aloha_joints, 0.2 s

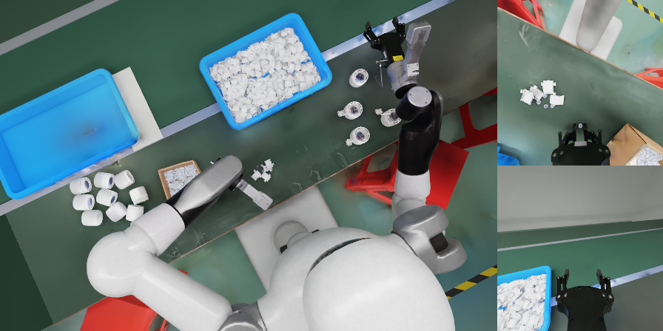R joints 1 22 24 -117 26 49 -7, 512 -461 253, 93 -27 -26, -28 -96 0, 69. L joints -97 29 128 -104 -2 11 -55, 335 115 14, 0 0 -100, -46 89 0, 16. Camera 288 68 1132, 4 -2 -100, -45 -90 0
[-1.689, 0.507, 2.226, -1.814, -0.042, 0.197, -0.958, 0.24, 0.020, 0.383, 0.416, -2.045, 0.449, 0.857, -0.128, 1.00]

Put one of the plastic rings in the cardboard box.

[-1.678, 0.501, 2.231, -1.804, -0.033, 0.192, -0.949, 0.00, 0.020, 0.383, 0.416, -2.045, 0.449, 0.857, -0.128, 1.00]
